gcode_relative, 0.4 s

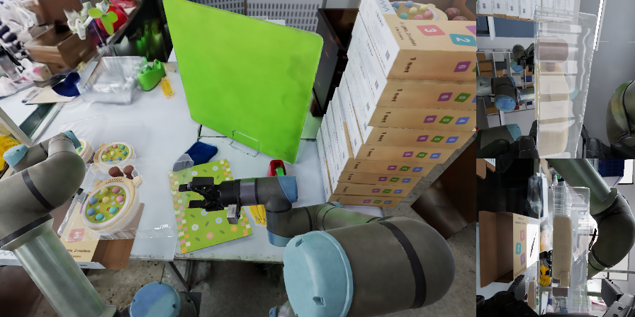R 270 208 313, -1 99 -16, 0 16 99, 88. L 293 542 261, -34 -89 32, 2 33 94, 42. Camera -131 14 997, 62 5 -78, 5 -100 -2

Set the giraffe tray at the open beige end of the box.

T1 G91 G1 X0.0 Y5.4 Z-1.0
T2 G91 G1 X0.0 Y0.0 Z0.0 A0.0 B0.0 C0.0 S5.5
